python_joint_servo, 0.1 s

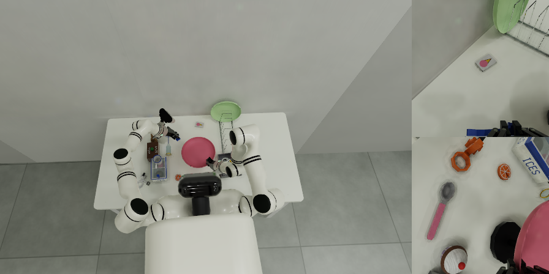R joints 105 92 -35 116 -6 -46 -110, 325 -57 116, 44 32 -84, 67 51 54, 6. L joints -67 -90 -40 -32 -110 51 229, 523 118 138, 29 -40 -87, -81 -58 0, 10. Camera -187 -10 1438, 46 -3 -89, -9 -100 -1
right.servo_j([1.837, 1.606, -0.617, 2.023, -0.103, -0.804, -1.922])
right.gripper.move(0.006)
left.servo_j([-1.175, -1.570, -0.705, -0.560, -1.928, 0.886, 4.001])
left.gripper.move(0.010)

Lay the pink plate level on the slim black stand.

right.servo_j([1.836, 1.605, -0.617, 2.024, -0.103, -0.798, -1.920])
right.gripper.move(0.000)
left.servo_j([-1.177, -1.569, -0.703, -0.571, -1.924, 0.881, 3.994])
left.gripper.move(0.000)
